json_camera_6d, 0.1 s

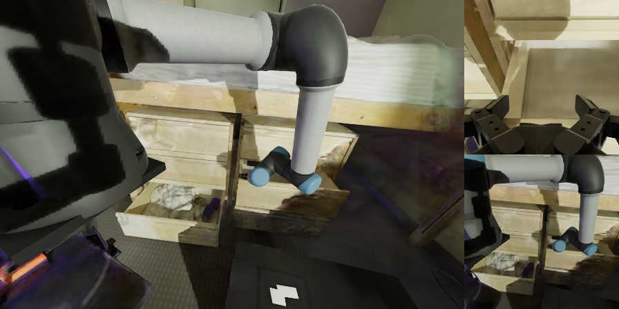R 115 132 854, 4 16 99, 99 11 -5, 85. Camera -172, 7 -87 -48
{"arm": {"position": [0.115, 0.132, 0.854], "rotation": [0.113, -0.982, 0.151, 0.993, 0.106, -0.053], "gripper": 0.085}}

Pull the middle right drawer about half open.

{"arm": {"position": [0.112, 0.141, 0.839], "rotation": [0.114, -0.981, 0.155, 0.993, 0.107, -0.052], "gripper": 0.085}}
